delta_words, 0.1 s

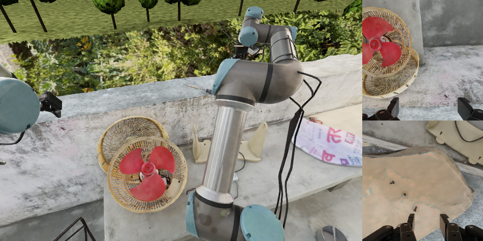R 327 448 1023, -3 96 28, -83 13 -54, 42. L -412 337 411, -10 90 43, -97 0 -24, 88. Camera 937, 0 65 76, 100 0 0

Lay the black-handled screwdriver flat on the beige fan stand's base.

R left 3 up 2 near 3 tipaway 0 close 1
